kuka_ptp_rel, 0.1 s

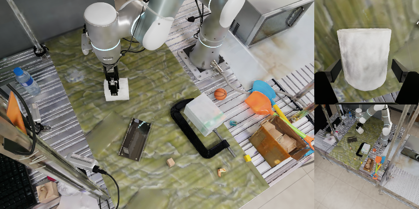R joints 10 -19 0 125 1 55 31, -16 -513 86, 0 0 -100, 92 -40 0, 93. Camera 536 -654 1003, -37 26 -89, 49 87 5

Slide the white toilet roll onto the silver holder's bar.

PTP_REL {A1 -0.02, A2 0.17, A3 0.04, A4 -0.02, A5 -0.02, A6 -0.08, A7 0.04}
